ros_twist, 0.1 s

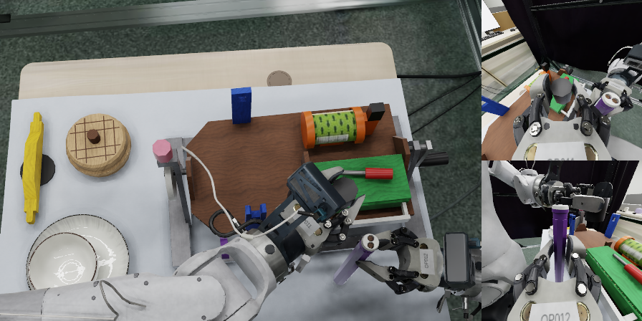R 296 -126 209, 19 96 21, 98 -19 0, 23. L 375 -106 277, 58 -80 -12, -81 -58 -7, 39. Camera 129 62 1014, 37 -3 -93, -7 -100 0

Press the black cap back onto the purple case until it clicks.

right_twist: {linear: {x: 0.000, y: 0.000, z: 0.000}, angular: {x: 0.00, y: 0.00, z: 0.00}}
right_gripper: {position: 0.000}
left_twist: {linear: {x: -0.125, y: -0.004, z: 0.146}, angular: {x: 0.11, y: -0.07, z: -0.69}}
left_gripper: {position: 0.000}
